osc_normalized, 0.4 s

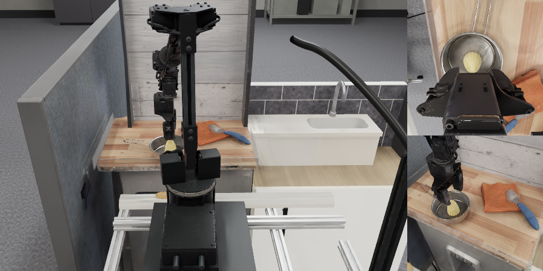R 242 54 66, 2 1 -100, 100 -1 2, 46. Camera -604 -19 519, 88 -1 -48, -1 -100 0

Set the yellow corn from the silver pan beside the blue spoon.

[0.000, 0.008, -0.217, -0.002, 0.007, 0.001, -0.60]
